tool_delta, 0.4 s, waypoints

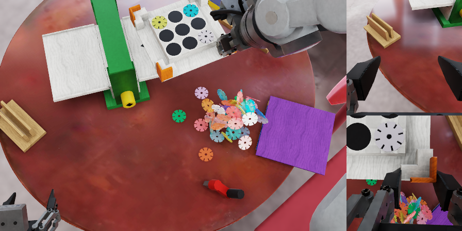R 117 766 499, -17 91 38, 91 0 40, 37. L -274 818 194, -8 53 85, 100 0 9, 75. Camera 971, 0 91 41, 100 0 0

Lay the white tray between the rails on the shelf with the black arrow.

R516490582493501514463 L500500500500500500499
